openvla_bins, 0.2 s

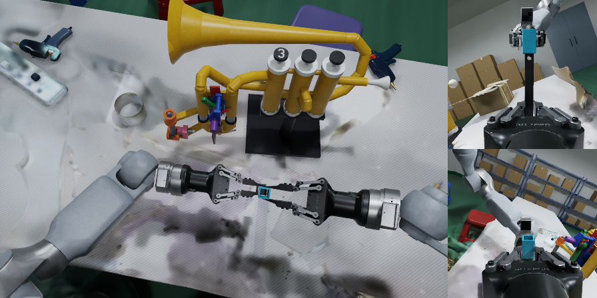R 91 91 786, -94 -11 31, 13 -99 3, 22. L 90 95 894, 99 13 -7, -13 99 -4, 15. Camera 1046, 0 -42 -91

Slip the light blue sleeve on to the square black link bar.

128 129 129 128 128 128 0 128 128 128 128 128 128 0
